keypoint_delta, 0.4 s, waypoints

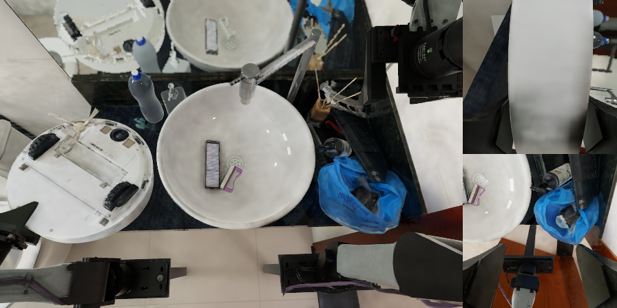R 270 383 260, -2 91 41, 100 0 4, 84. L -479 715 127, 17 25 95, 14 -96 23, 66. Camera 811, 2 93 37, 100 -2 0

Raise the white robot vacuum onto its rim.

R500500500495500499504500500 L475428473482559490483474504
